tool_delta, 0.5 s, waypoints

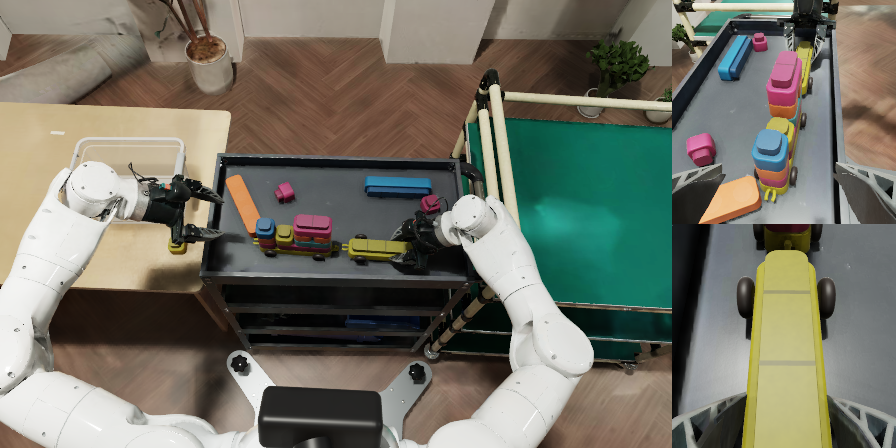R 177 1089 484, -61 79 5, 7 -1 100, 42. L -226 901 472, 78 62 12, 13 4 -99, 67. Camera 1199, 2 89 45, 100 -3 0

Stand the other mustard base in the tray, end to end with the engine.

R493500510500500500458 L500500500500500500501
